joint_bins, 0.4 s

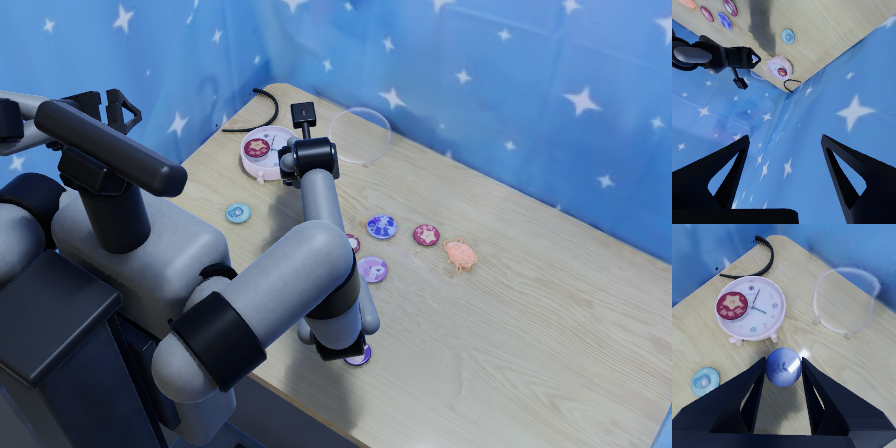R joints -9 0 -40 -104 7 69 -1, 480 119 76, 47 44 -77, 69 -73 0, 43. L joints -161 160 -122 -141 -40 -62 -74, 197 269 341, 76 3 -65, -37 83 -41, 90. Camera -330 -496 1177, 52 35 -78, 56 -83 0

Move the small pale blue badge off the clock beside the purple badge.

120 138 147 130 130 125 117 0 128 128 128 128 128 128 128 254
